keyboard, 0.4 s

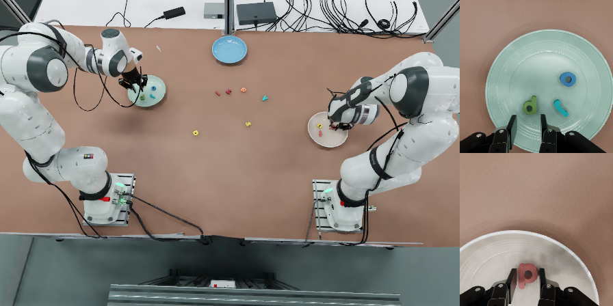R 535 1176 626, -1 100 0, 70 0 -71, 31. L -452 1122 802, 0 100 -1, 98 0 20, 33. Camera 1198, 1 93 38, 100 -1 0

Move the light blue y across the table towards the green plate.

R> a16 r43 w8 q1 z8
